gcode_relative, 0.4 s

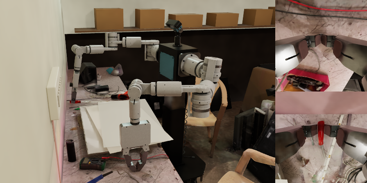R 727 -470 33, 19 -4 -98, -18 -98 0, 22. L 553 562 4, -1 0 -100, -99 14 1, 15. Base. Camera 976 1634 876, -35 -87 -34, -93 38 0

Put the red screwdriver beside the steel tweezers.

T1 G91 G1 X3.6 Y0.6 Z-0.1 A-0.1 B-0.6 C0.6 S21.6
T2 G91 G1 X0.0 Y0.0 Z0.0 A0.0 B0.0 C0.0 S15.2
